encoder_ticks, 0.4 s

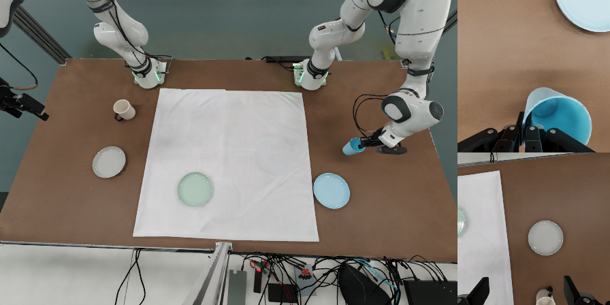R joints 0 1 -7 -82 0 89 0, 570 -591 532, 11 -2 -99, -9 -100 1, 89. L joints 13 13 9 -132 -15 141 35, 475 711 104, 1 -15 -99, 0 -99 15, 6. Camera 861 54 1068, -33 -3 -94, -3 100 -2
2046,2056,1970,1118,2046,3056,2042,89,2201,2192,2152,541,1872,3651,2445,6

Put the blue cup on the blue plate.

2046,2056,1970,1118,2046,3056,2042,89,2195,2163,2161,524,1903,3639,2412,0
